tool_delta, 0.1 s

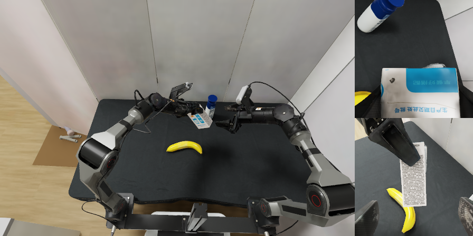R 179 632 438, -74 56 38, 49 4 87, 81. L 71 671 488, 74 62 26, 67 -68 -30, 62. Camera 940, -1 83 56, 100 1 0

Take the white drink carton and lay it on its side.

R503498500502500499499 L505511494496501500497
